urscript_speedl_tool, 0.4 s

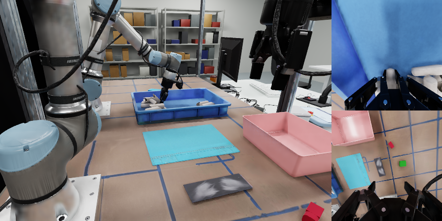R 204 98 384, -7 100 0, 1 0 -100, 87. L -29 426 1185, -30 95 -4, 14 0 -99, 28. Camera 448, 0 37 93, 100 -1 0

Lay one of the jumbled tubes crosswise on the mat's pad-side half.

speedl(in_tool([0.000, 0.000, 0.000, 0.00, 0.00, 0.00]), a=5) # right
rq_move(1) # right
speedl(in_tool([-0.001, 0.000, -0.082, 0.00, 0.00, 0.00]), a=5) # left
rq_move(255) # left
